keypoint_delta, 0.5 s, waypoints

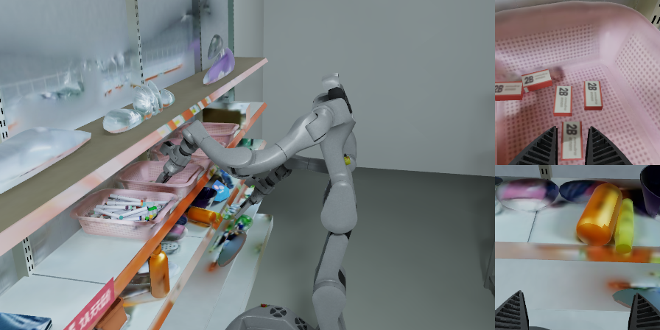R -43 1033 2108, -64 76 12, 19 0 98, 119. L -398 769 1855, -55 77 33, 52 0 86, 34. Base. Camera 803, 0 34 94, 100 0 0

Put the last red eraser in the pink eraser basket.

R500500500500500500500501500 L497498500503500504498499496 B500500500
